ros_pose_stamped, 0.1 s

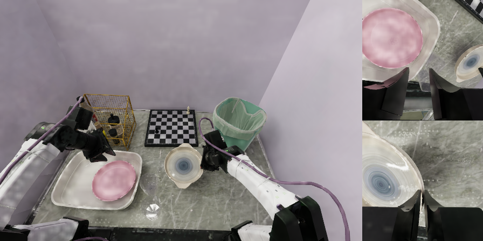R 277 -174 122, 49 15 -86, -9 -97 -22, 5. L 253 230 231, 44 -14 -89, 43 -83 34, 35. Camera -99 -64 803, 70 0 -71, 3 -100 2
right_pose: {position: {x: 0.2773, y: -0.1737, z: 0.1222}, orientation: {x: -0.961, y: 0.073, z: -0.248, w: 0.097}}
right_gripper: {position: 0.0051}
left_pose: {position: {x: 0.2532, y: 0.2303, z: 0.2308}, orientation: {x: 0.936, y: 0.259, z: 0.200, w: 0.128}}
left_gripper: {position: 0.0345}

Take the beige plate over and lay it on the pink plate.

right_pose: {position: {x: 0.3119, y: -0.1271, z: 0.1691}, orientation: {x: -0.954, y: 0.080, z: -0.248, w: 0.150}}
right_gripper: {position: 0.0000}
left_pose: {position: {x: 0.2679, y: 0.2058, z: 0.2568}, orientation: {x: 0.937, y: 0.249, z: 0.218, w: 0.107}}
left_gripper: {position: 0.0399}
